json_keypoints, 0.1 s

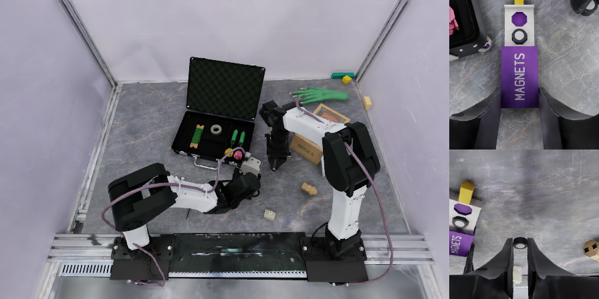R 288 -143 42, -3 -1 -100, -6 -100 1, 15. L 230 -42 19, 71 -39 -59, -49 -87 -1, 38. Camera -112 15 859, 49 3 -87, 1 -100 -3
{"right": {"points": [291.7, -141.6, 162.1, 289.3, -125.3, 42.0, 287.1, -159.7, 42.3]}, "left": {"points": [144.5, 3.9, 89.6, 215.9, -67.8, 18.8, 244.0, -17.1, 19.6]}}

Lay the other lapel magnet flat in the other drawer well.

{"right": {"points": [310.8, -115.1, 171.3, 309.6, -104.4, 51.4, 302.9, -123.2, 51.4]}, "left": {"points": [144.6, 3.6, 89.8, 225.2, -51.4, 19.2, 234.9, -33.9, 19.5]}}
